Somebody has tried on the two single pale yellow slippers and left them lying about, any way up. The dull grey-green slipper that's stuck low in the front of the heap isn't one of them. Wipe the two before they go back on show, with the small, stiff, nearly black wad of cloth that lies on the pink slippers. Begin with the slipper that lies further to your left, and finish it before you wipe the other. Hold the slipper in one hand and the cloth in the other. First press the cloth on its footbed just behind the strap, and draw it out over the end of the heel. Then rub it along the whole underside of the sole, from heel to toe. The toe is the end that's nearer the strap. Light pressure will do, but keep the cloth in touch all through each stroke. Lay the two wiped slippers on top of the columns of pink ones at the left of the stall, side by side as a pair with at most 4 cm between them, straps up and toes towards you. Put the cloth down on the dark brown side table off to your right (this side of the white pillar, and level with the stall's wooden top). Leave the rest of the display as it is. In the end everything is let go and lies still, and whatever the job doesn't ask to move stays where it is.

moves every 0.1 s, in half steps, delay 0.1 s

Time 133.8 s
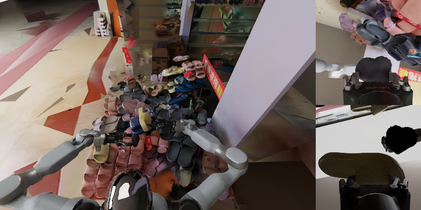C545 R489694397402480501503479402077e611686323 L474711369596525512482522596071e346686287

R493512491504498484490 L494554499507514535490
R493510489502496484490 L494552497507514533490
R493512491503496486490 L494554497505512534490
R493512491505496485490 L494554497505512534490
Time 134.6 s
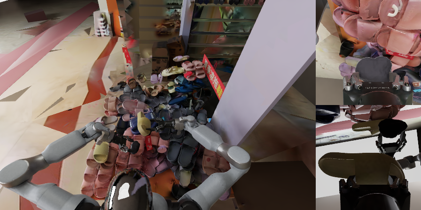C545 R487701392400503495504483401077e611680322 L471735368573569501493506600071e353673300

R489512487502496484490 L493556495505512534490
R489512487502496484490 L493558495503512534490
R491512489505498485490 L496554496505512532490e548444542
R493506493503498492490 L498536498504506520490e536454525
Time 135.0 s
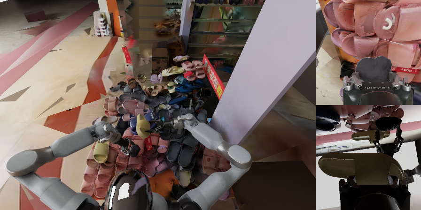C545 R486704390401515493504485401077e610677321 L470747367554584498501501600071e360665308

R493506493501498494490 L498528500503502508490
R495508492501498492490 L500532500
R495506492503498492490 L502534498
R493504495503498494490 L502528496
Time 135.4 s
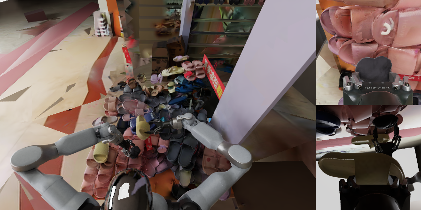C545 R485705389402520492505486401077e610675321 L469753367549587499503499600071e364661311

R494504497 L502520496e511488507
R495504494499498494490 L502518498e513486505
R495504494501498492490 L500514500
R493502495501498494490 L500512500
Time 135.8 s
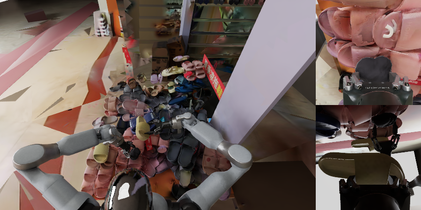C545 R485706388404525492505487401077e609674321 L469757367549587499503499600071e365660312

R496504496502498496490 L502514498
R496506496502498496490 L502514498
R495504494501500494490 L502514498
R496502496 L502510498
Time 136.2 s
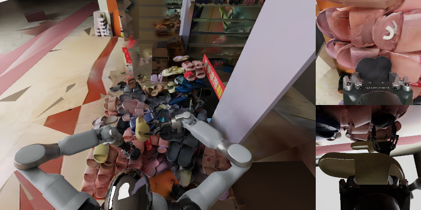C545 R484707387404528491506487401077e609673321 L469758367549587499503499600071e365661313

R496498496 L502506498e508490503
L502504498e508490503
hold
hold
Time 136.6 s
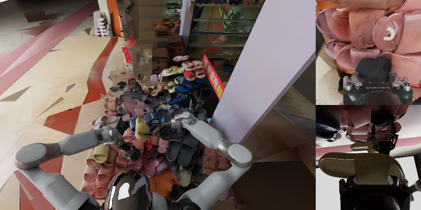C545 R484707387405529491505488401077e609672321 L469760367549587499503500600071e366660313

hold
L502500500500500500532
L502500500500500498532
L500500500498500500526
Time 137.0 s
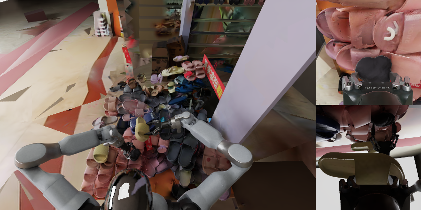C545 R484707387405529491505488401077e609672321 L469760367549587499503500600084e366660313

L498502500498500500509
hold
hold
hold
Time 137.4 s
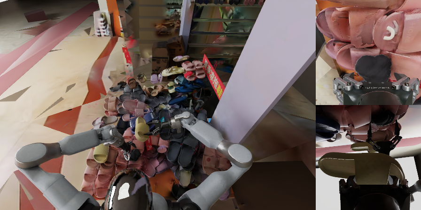C545 R484707387405529491505488401077e608671321 L469760367549587498503500600102e366659313

hold
R485508495503498490490 L492486501
R473516490506498479490 L486474499
R454520480512498473490 L474452504
R448524477511498471490 L466438505
R443526471510496473490 L453442510502494500500
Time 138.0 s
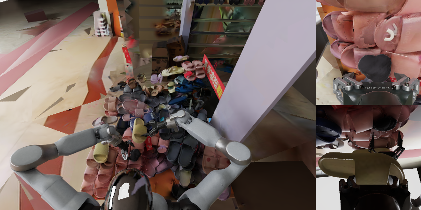C545 R477711385410543493504492400077e604666323 L466753366549587497504501600102e364659309

R445526475510496475490 L443454509502488500500
R456522478508496479490 L446466505500488500500e479492450
R454520478508496481490 L448468503500490500500e483490451
R452524480508498479490 L440468504500488502500
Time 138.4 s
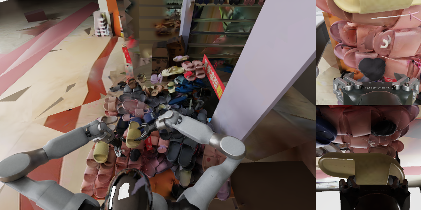C545 R466717381420560495504497400077e595657327 L454744367549587500497501600102e358658298

R448526477510496479490 L434468508500486500500
R444528477510498479490 L436468506500486500500
R442530477508498479490 L432468508500484500500
R443530475508496479490 L436468508502486500500e487500451
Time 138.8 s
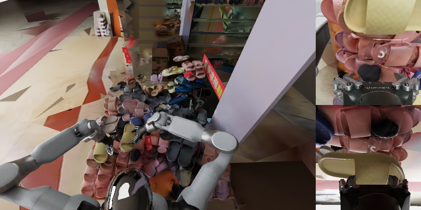C545 R455723377430572498505503400077e584650332 L440738368548588505487502599102e354660288

R442532479508498481490 L442468507502486500500e494492454
R440534482510500481490 L446466505500486500500
R440536482510498481490e409462513 L446466505500484500500
R442540483508498481490e407466511 L446464507502482500500
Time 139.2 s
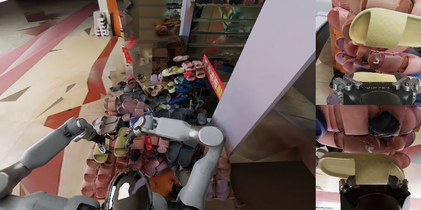C545 R443730372441580502506508400077e568644336 L429732369547588510477502597102e352660279

R447546489510502481490 L448460507502482500500e502486458
R459538492507502485490 L458466506502486500500e511470465
R477536492503498494490 L456468506502484502500
R492538505 L460468504500484500500
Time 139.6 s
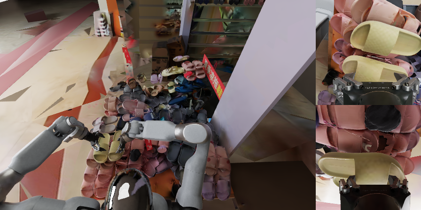C545 R436738370449586507507512401077e555641338 L421726369546588515467501595102e352659273

R500542502 L464468503502486500500e513470467
R500528498 L478482504502492500500e522458474
R500516500 L478484504502492502500
R498512502 L480484502500492500500
